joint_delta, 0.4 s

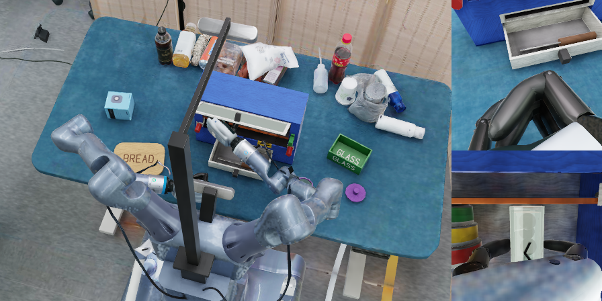R joints 45 -115 37 -65 50 -39 -274, 465 60 177, 98 2 -20, -2 100 0, 40, tips -3 92 123, -15 125 147, -20 78 90, -37 80 83, -54 81 72. L joints -37 -86 12 -92 120 58 89, 246 80 69, 72 -15 -68, -25 -97 -5, 25, tips -1 96 120, 19 117 149, 19 79 82, 36 83 73, 54 83 67. Camera -562 -215 1787, 47 13 -87, 26 -96 0

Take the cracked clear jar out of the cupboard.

R380493481350499560380482t500500500l500500500 L500500500500500500500504t500500500i500500500r500500500l500500500
